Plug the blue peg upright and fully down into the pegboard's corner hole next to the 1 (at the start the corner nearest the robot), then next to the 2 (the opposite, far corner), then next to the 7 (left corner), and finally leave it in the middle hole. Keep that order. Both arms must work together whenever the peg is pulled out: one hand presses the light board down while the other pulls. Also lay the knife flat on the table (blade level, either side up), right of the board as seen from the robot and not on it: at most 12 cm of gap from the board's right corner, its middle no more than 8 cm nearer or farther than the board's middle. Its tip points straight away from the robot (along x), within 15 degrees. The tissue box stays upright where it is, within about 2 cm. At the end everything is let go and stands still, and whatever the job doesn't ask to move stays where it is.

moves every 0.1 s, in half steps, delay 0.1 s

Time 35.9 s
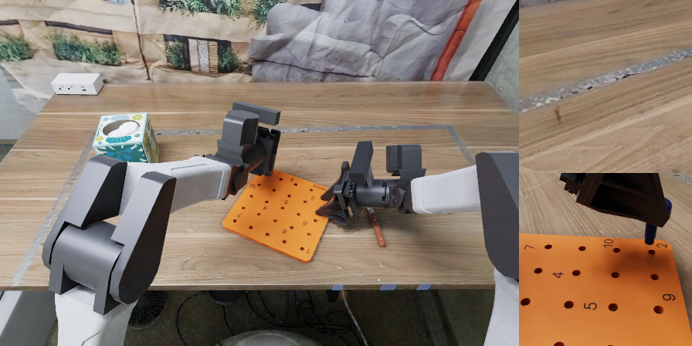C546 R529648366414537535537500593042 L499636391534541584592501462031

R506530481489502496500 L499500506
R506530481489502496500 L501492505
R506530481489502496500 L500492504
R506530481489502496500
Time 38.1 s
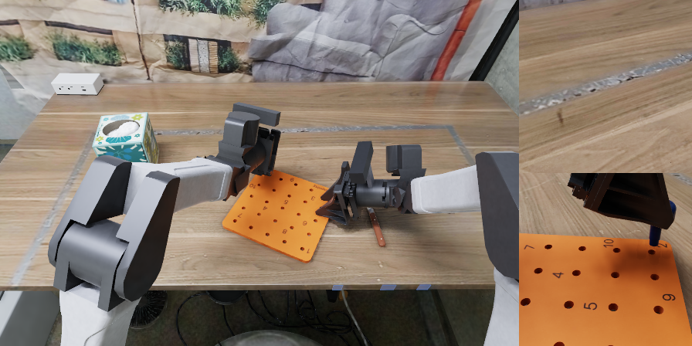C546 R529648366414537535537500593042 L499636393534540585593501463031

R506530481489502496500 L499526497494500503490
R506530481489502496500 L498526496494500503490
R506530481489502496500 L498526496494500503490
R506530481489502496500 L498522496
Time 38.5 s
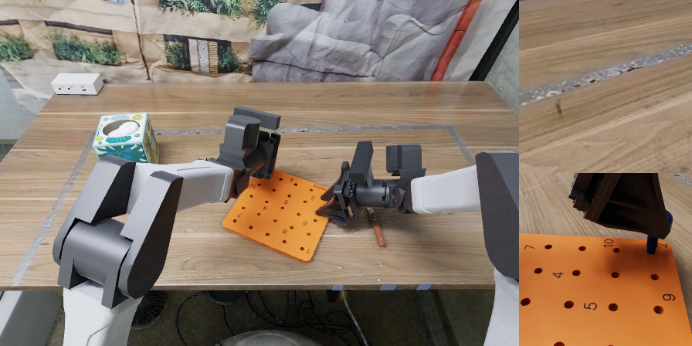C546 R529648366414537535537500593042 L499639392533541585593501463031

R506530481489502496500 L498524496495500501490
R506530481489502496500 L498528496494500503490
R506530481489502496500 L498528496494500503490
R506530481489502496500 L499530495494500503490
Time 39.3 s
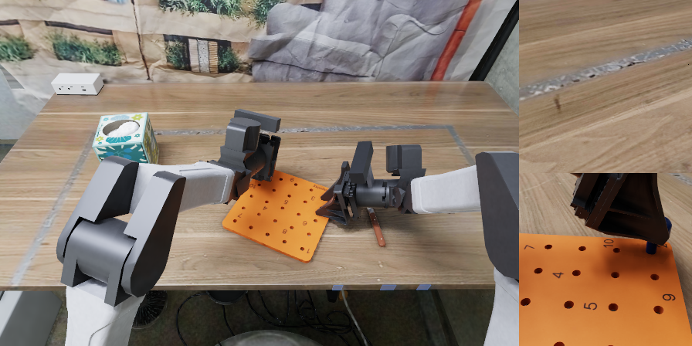C546 R529648366414537535537500593042 L499641392533542584593501463031

R506530481489502496500
R506530481489502496500
R506530481489502496500 L502476501504500498490
R506530481489502496500 L501450503509500496490
R506530481489502496500 L501432503512500495490
R506530481489502496500 L502412504515500495490
R506530481489502496500 L502414504515500495490
R506530481489502496500 L502416504515500495490
R506530481489502496500 L501426503512500495490
R506530481489502496500 L501436503512500495490
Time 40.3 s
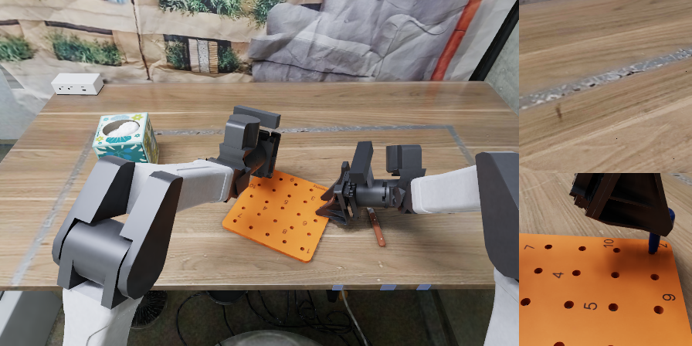C546 R529648366414537535537500593042 L499638393534540585593501463031

R506530481489502496500 L501440503509500496490
R506530481489502496500 L501440503509500496490
R506530481489502496500 L501446503509500496490
R506530481489502496500 L502460501506500497490
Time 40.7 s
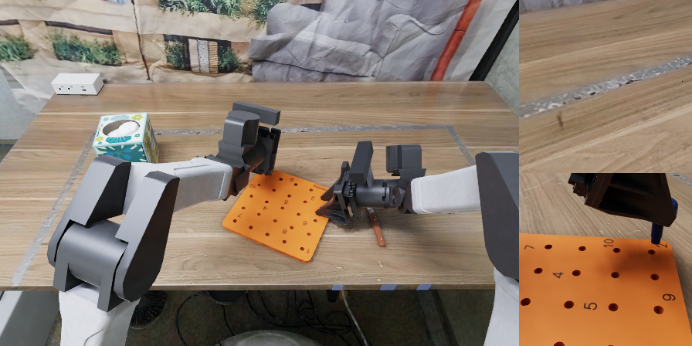C546 R529648366414537535537500593042 L500634393534538586593501463031

R506530481489502496500 L500484500
R506530481489502496500
R506530481489502496500 L500512500
R506530481489502496500 L500512500
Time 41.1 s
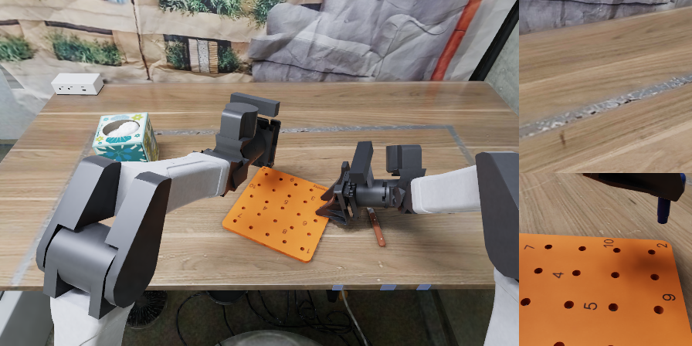C546 R529648366414537535537500593042 L500629393535535587593501463031

R506530481489502496500 L500512500
R506530481489502496500 L500512500
R506530481489502496500 L500510500
R506530481489502496500 L500510500
R506530481489502496500 L500510500
R506530481489502496500 L500510500
R506530481489502496500 L500510500
R506530481489502496500 L500510500
R506530481489502496500 L500508500
R506530481489502496500 L500508500
R506530481489502496500 L500508500
R506530481489502496500 L500508500
R506530481489502496500 L500508500
R506530481489502496500 L486508480
R506530481489502496500 L469508462499498502490
R506530481489502496500 L451508437496496502490
R506530481489502496500 L441490422499494502490
R506530481489502496500 L441452429508494498490
R506530481489502496500 L437430441516492496490
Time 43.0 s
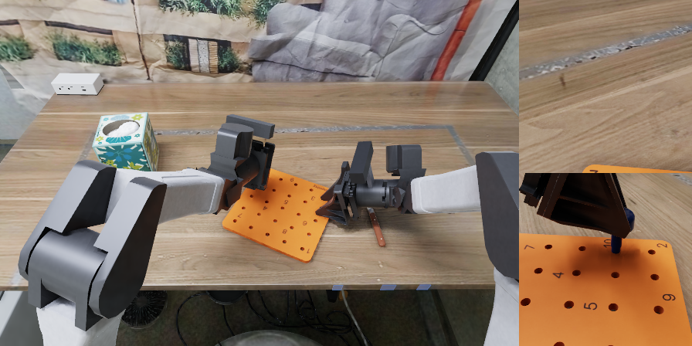C546 R529648366414537535537500593042 L494638380533546583593501463031

R506530481489502496500 L432430445517490494490
R506530481489502496500 L428446440515490495490
R506530481489502496500 L434464434511492497490
R506530481489502496500 L444474438510492499490
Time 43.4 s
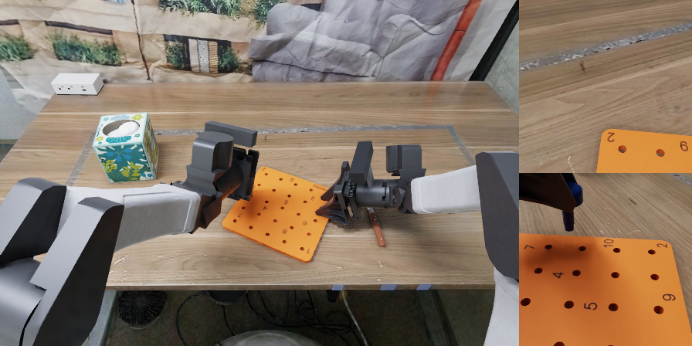C546 R529648366414537535537500593042 L485633370530544585594501466031

R506530481489502496500 L459476451511494497490
R506530481489502496500 L476482461513498498490
R506530481489502496500 L486486469514500496490
R506530481489502496500 L492490474513502498490
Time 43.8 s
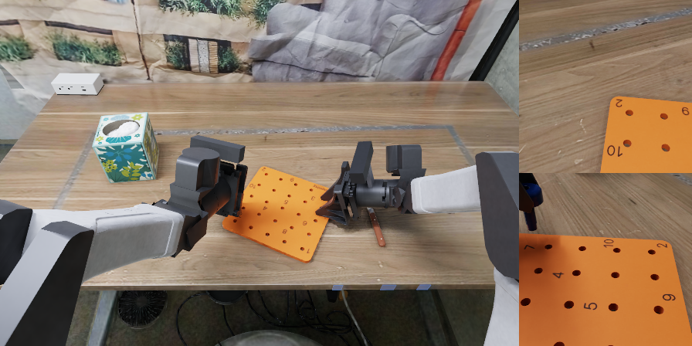C546 R529648366414537535537500593042 L482635363529544585594501467031

R506530481489502496500 L495484481513502498490
R506530481489502496500 L499478486514502496490
R506530481489502496500 L501476487515502495490
R506530481489502496500 L502478485514504496490
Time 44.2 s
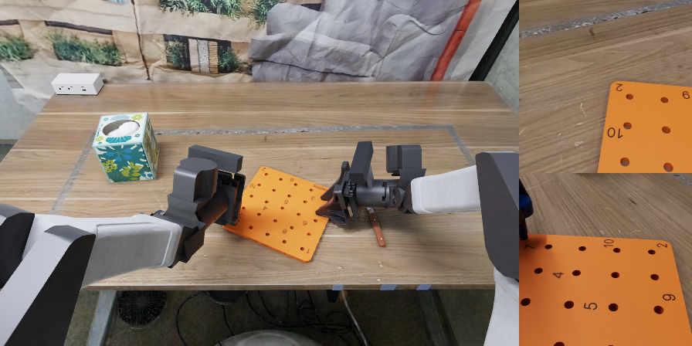C546 R529648366414537535537500593042 L481638360529545585594501467031

R506530481489502496500 L504480484514504496490
R506530481489502496500 L509480484514504496490
R506530481489502496500 L510480483512506495490
R506530481489502496500 L508478486511504497490
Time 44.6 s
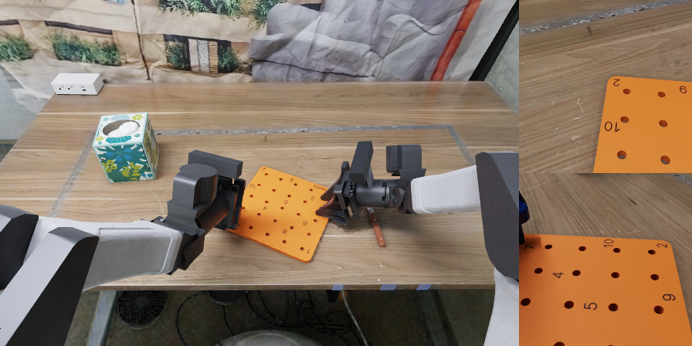C546 R529648366414537535537500593042 L481639359530544585594501466031

R506530481489502496500 L502480488511502497490
R506530481489502496500 L502480488511502497490
R506530481489502496500 L500480488508502498490
R506530481489502496500 L499480490508502498490
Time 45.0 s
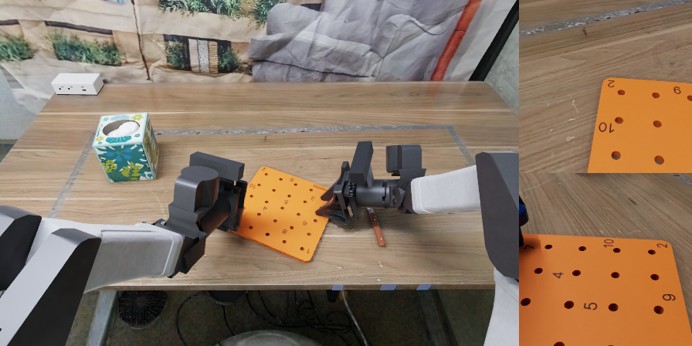C546 R529648366414537535537500593042 L482639358531543585594501465031

R506530481489502496500 L499480490508502498490
R506530481489502496500 L500480493508502498490
R506530481489502496500 L501482498507502500490
R506530481489502496500 L502486501
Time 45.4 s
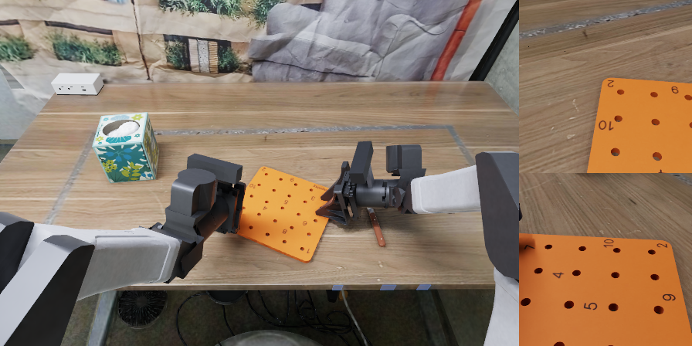C546 R529648366414537535537500593042 L481638357531541586594501465031

R506530481489502496500 L502494501
R506530481489502496500
R506530481489502496500 L499504497
R506530481489502496500 L499504497
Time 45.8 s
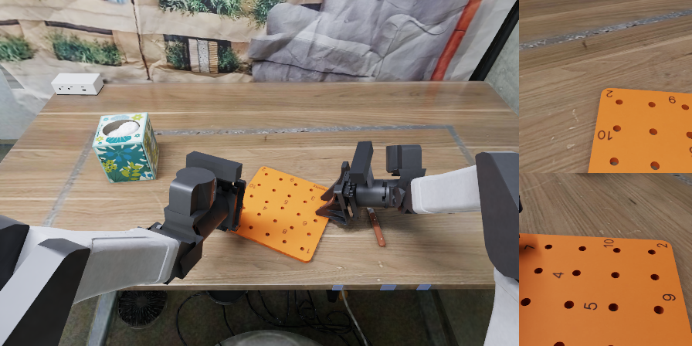C546 R529648366414537535537500593042 L482636357532539587594501465031

R506530481489502496500 L499504497
R506530481489502496500
R506530481489502496500
R506530481489502496500
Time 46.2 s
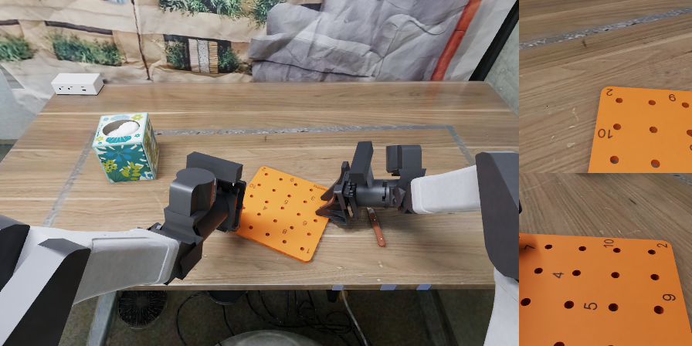C546 R529648366414537535537500593042 L482636357532539587594502465031

R506530481489502496500
R506530481489502496500 L501508498
R506530481489502496500 L499514497496500500490
R506530481489502496500 L499516497
R506530481489502496500 L500520500495500501490
R506530481489502496500 L498526499493498500490
R506530481489502496500 L498528499492498502490
R506530481489502496500 L498534499492500502490
R506530481489502496500 L498540496489500503490
R506530481489502496500 L498542496489500503490
R506530481489502496500 L498548496488498505490
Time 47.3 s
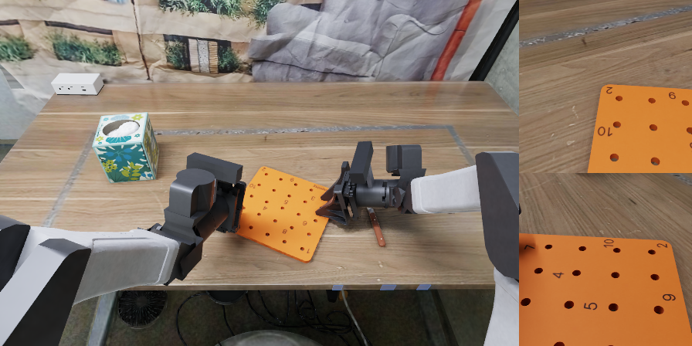C546 R529648366414537535537500593042 L482637357532539586594502465031

R506530481489502496500 L498552496486498504490
R506530481489502496500 L498550496486500504490
R506530481489502496500 L499550495486500504490
R506530481489502496500 L499548495486500504490
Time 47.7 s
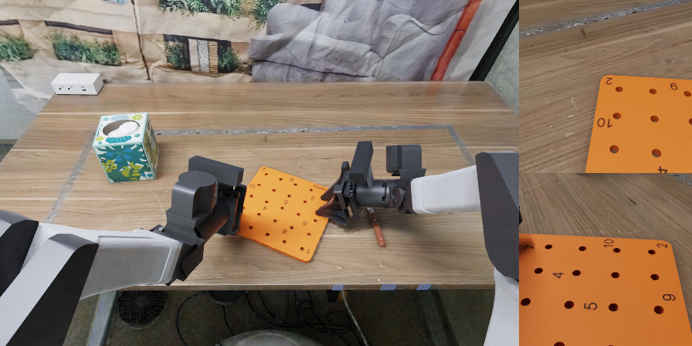C546 R529648366414537535537500593042 L482639357531541585594502465031

R506530481489502496500 L496550495488498505490
R506530481489502496500 L496548495488498505490
R506530481489502496500 L497544494489498503490
R506530481489502496500 L497540494489500503490
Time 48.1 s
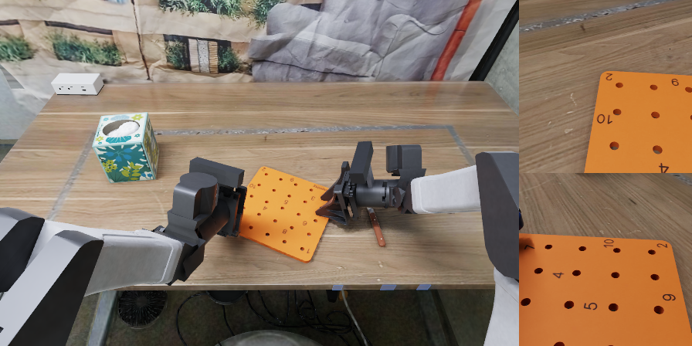C546 R529648366414537535537500593042 L482641357531542585594502465031

R506530481489502496500 L497540494489500503490
R506530481489502496500 L497540494489500503490
R506530481489502496500 L497540494489500503490
R506530481489502496500 L500500500500500500490
R506530481489502496500 L500500500
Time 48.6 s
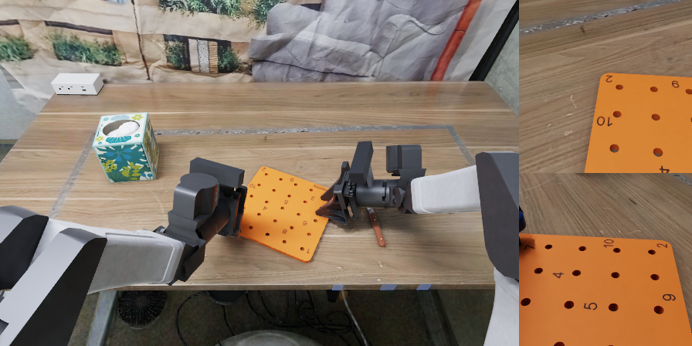C546 R529648366414537535537500593042 L482641357531541586594502465031

R506530481489502496500
R506530481489502496500
R506530481489502496500 L502470501506500497490
R506530481489502496500 L502440504513500494490
R506530481489502496500 L502442504513500494490
R506530481489502496500 L501412505520500493490
R506530481489502496500 L503390506527500490490
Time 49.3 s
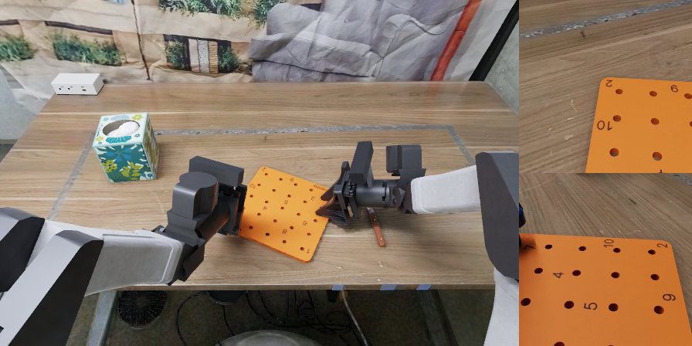C546 R529648366414537535537500593042 L482639357532540586594502465031

R506530481489502496500 L501400505524500491490
R506530481489502496500 L502410504521500491490
R506530481489502496500 L501424503518500492490
R506530481489502496500 L501436503516500493490
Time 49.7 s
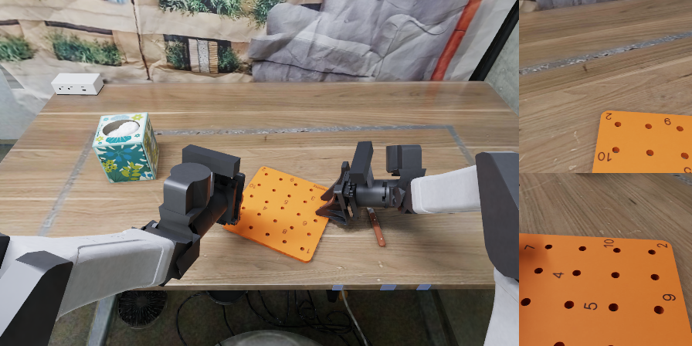C546 R529648366414537535537500593042 L482629358533532589594502465031

R506530481489502496500 L502440501515500495490
R506530481489502496500 L526454508508504498490
R506530481489502496500 L549464514501508498490
R506530481489502496500 L576470525495512501490
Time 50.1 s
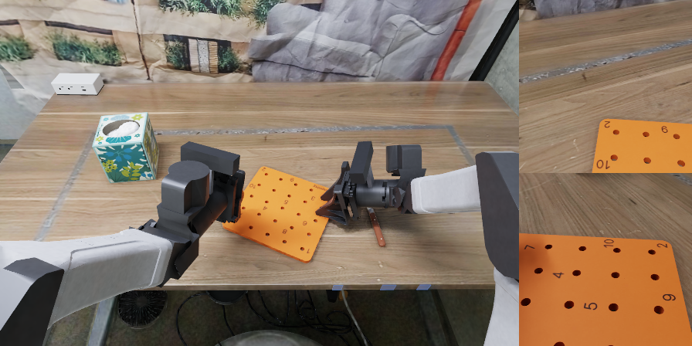C546 R529648366414537535537500593042 L483627357534531589593502464031

R506530481489502496500 L588476536492514502490
R506530481489502496500 L586490535488512505490
R502502492489502496500 L570506526485510505490
R496476502489502496500 L560514520485510505490
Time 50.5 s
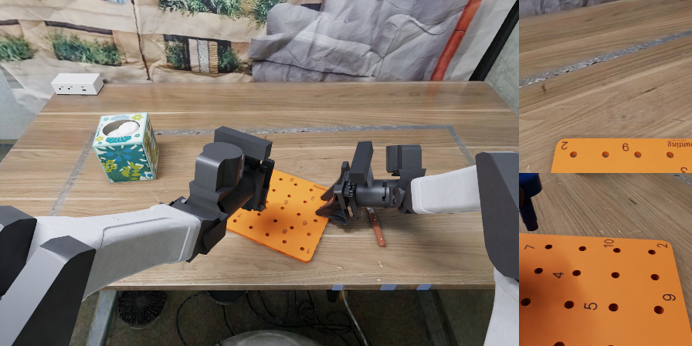C546 R529648366414537535537500593042 L499626362542536583589502455031

R493452512489502496500 L552512518486508504490
R493424512493502496500 L544518516492506502490
R495398513 L542522515
R495388513 L536528514501504498490
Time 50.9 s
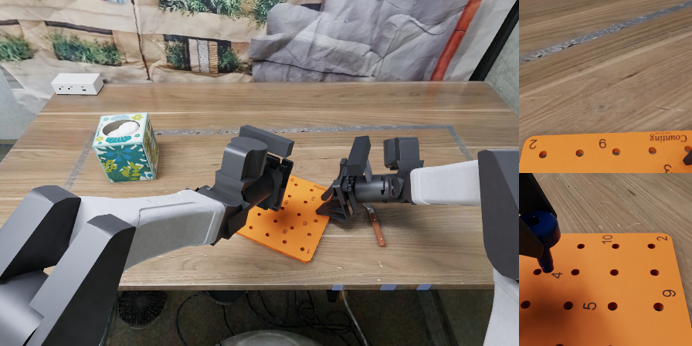C546 R529647366416543532539509592042 L505633364543544579587502451031

R494380515512500500500 L532528516505504496490
R514402515515500502500 L527498522509502492490
R535430511515500502500 L519478523512500491490
R562452508515498502500 L515478518508500493490
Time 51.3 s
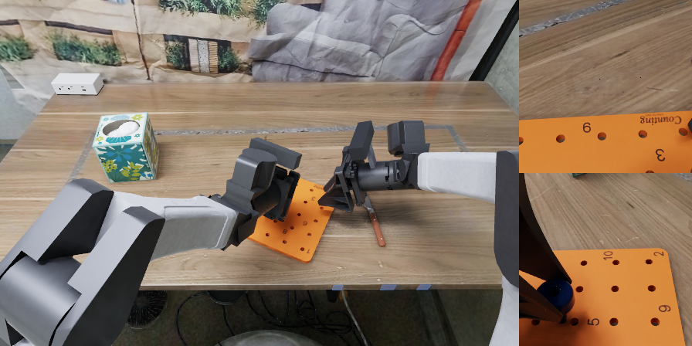C546 R530639366416544531539509592042 L507639364544546577586502450031

R580460509514498503500 L514478515508500493490
R571456513518496505500 L514478515508500493490
R557458514518494505500 L514480515508500493490
R540466511516490504500 L513480514506500494490
